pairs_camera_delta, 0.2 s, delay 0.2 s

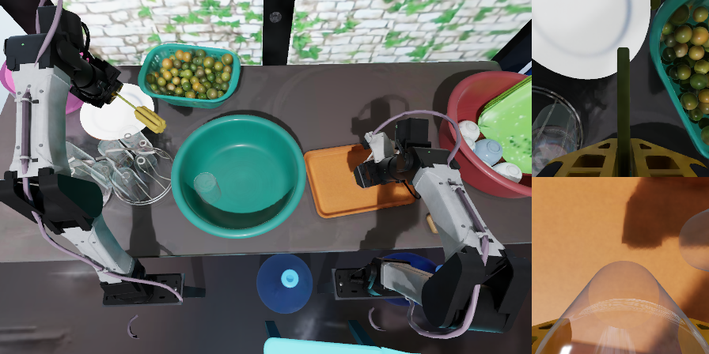R 291 -14 777, -12 5 99, 94 -31 13, 57. L -383 -215 704, -5 -4 100, 58 -82 -1, 5. Camera 823, 0 -39 -92

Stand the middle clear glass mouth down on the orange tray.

R: position x=+5 y=+27 z=+28 rotation rx=-4.5 ry=+0.8 rz=-0.2 grip=-41 | L: position x=+0 y=+0 z=+0 grip=-5
